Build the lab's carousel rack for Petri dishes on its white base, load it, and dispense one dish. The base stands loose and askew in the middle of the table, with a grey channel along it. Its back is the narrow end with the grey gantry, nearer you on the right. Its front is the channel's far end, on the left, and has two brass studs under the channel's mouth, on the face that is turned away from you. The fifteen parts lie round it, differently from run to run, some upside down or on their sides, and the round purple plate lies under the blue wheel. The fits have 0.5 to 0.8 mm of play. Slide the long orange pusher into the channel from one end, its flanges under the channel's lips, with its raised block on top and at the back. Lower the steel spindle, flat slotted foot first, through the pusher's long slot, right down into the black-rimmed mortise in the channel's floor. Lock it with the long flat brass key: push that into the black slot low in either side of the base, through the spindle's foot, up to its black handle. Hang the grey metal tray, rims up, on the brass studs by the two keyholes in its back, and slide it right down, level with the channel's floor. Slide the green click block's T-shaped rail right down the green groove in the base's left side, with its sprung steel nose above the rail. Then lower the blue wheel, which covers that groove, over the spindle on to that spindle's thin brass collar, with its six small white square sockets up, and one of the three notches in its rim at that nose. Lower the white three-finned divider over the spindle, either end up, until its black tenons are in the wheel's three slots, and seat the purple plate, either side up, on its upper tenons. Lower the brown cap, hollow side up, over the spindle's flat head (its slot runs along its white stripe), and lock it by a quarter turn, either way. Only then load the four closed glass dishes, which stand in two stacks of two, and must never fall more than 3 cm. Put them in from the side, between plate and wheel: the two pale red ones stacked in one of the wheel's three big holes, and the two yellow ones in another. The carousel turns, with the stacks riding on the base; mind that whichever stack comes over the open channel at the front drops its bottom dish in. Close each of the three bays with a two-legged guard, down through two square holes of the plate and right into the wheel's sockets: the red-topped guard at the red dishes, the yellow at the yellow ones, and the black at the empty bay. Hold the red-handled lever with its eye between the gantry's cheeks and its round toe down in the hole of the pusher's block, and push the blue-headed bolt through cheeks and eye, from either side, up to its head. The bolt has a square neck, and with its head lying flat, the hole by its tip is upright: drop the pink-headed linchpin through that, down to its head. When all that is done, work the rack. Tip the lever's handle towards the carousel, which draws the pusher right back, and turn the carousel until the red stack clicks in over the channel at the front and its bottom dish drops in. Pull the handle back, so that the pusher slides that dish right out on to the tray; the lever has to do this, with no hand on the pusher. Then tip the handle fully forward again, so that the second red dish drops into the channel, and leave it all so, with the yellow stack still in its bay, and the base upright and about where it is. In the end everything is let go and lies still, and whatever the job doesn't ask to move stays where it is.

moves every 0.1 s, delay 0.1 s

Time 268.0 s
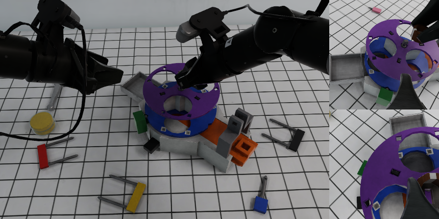C550 R504600357443571540567512573032 L475582342571555544561483423043

R497502513509497495490
R499503511508498496490
R499504510507499497490
R499505510507499497490
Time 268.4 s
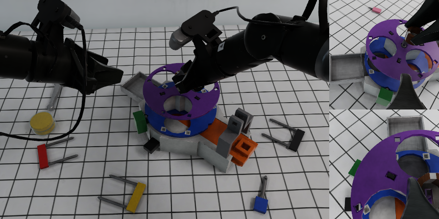C550 R503602359444571543565505576032 L475582342571555544561483423043

R500505508505499498490
R501503507504499499490
R501501506503500499490
R501500506
